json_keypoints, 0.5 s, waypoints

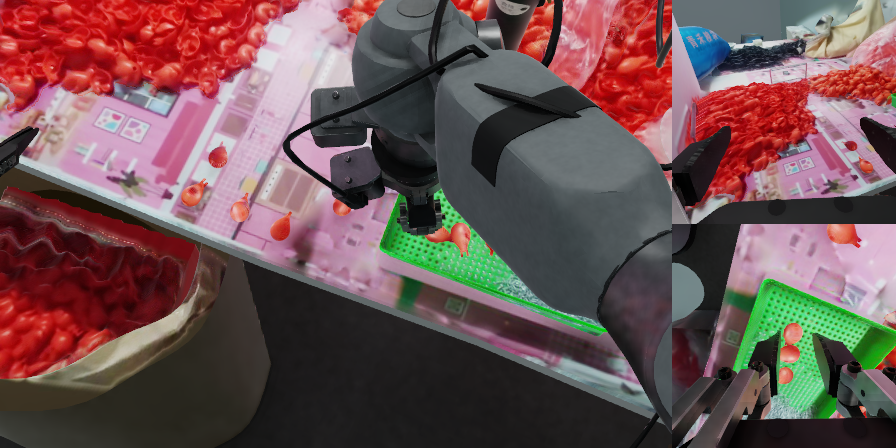R 511 -70 67, 8 -10 -99, 89 45 2, 29. L 420 320 179, 93 -27 -26, -27 -96 3, 100. Camera 155 -135 959, 33 15 -93, 41 -91 0
{"right": {"points": [501.5, -58.4, 186.5, 488.9, -81.5, 66.9, 532.6, -59.2, 68.0]}, "left": {"points": [308.3, 351.9, 210.6, 403.3, 261.9, 180.4, 435.8, 377.8, 177.3]}}

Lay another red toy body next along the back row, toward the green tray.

{"right": {"points": [494.6, -63.6, 180.3, 486.8, -87.4, 60.3, 534.1, -72.1, 64.6]}}
